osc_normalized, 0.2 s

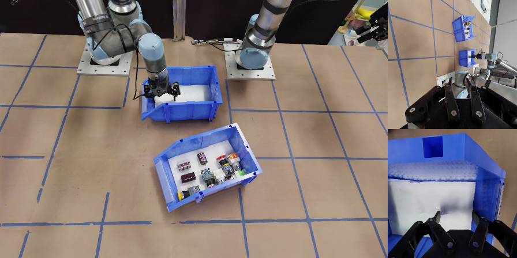R 294 -61 36, -1 9 -100, 8 -99 -9, 86. L 270 602 381, 0 -71 -71, -1 -71 71, 40. Camera 870 12 807, -49 6 -87, 2 100 6

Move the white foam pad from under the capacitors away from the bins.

[0.000, 0.001, -0.015, 0.053, 0.002, 0.001, -0.94, 0.000, 0.000, 0.000, 0.000, 0.000, 0.000, 0.10]
